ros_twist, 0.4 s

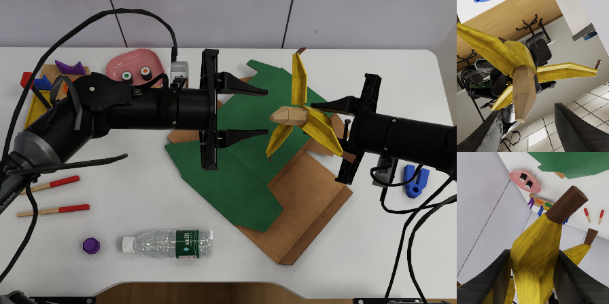R 294 -144 281, 46 74 -49, -87 26 -42, 37. L 276 -46 341, 12 -95 -28, 92 0 39, 50. Camera -5 2 856, 39 -1 -92, 0 -100 1

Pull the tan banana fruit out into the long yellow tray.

right_twist: {linear: {x: 0.002, y: -0.001, z: 0.001}, angular: {x: 0.00, y: -0.01, z: -0.02}}
right_gripper: {position: 0.000}
left_twist: {linear: {x: 0.002, y: -0.050, z: -0.013}, angular: {x: 0.00, y: 0.01, z: -0.01}}
left_gripper: {position: 0.050}
